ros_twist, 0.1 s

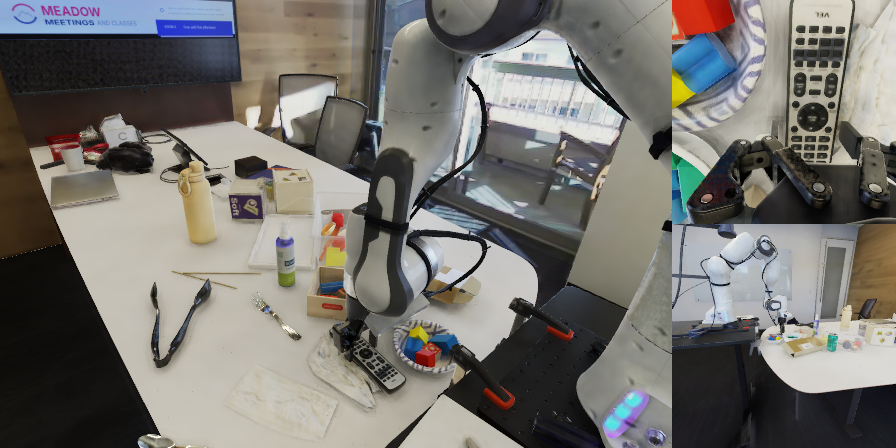R 434 90 19, 0 -1 -100, 7 100 -1, 66. Camera 12 542 648, 67 -58 -46, -65 -76 2

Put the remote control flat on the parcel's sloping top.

twist: {linear: {x: 0.005, y: -0.008, z: -0.005}, angular: {x: -0.01, y: -0.01, z: 0.03}}
gripper: {position: 0.026}
